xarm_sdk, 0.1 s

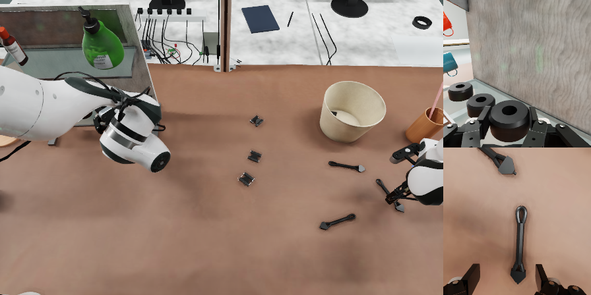R 359 -556 53, 0 -1 -100, 46 -89 1, 72. L 620 405 153, 71 67 -20, 69 -72 3, 52. Camera 14 2 887, 53 0 -85, 2 -100 1
right.set_servo_cartesian([359.3, -556.4, 53.2, 179.5, 0.2, 27.2])
right.set_gripper_position(685)
left.set_servo_cartesian([619.7, 405.3, 153.4, 171.4, -78.2, 52.2])
left.set_gripper_position(494)

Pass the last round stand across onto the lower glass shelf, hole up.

right.set_servo_cartesian([367.5, -565.5, 31.2, 180.2, -0.2, 24.8])
right.set_gripper_position(680)
left.set_servo_cartesian([629.3, 410.0, 140.6, 179.8, -77.9, 45.0])
left.set_gripper_position(107)
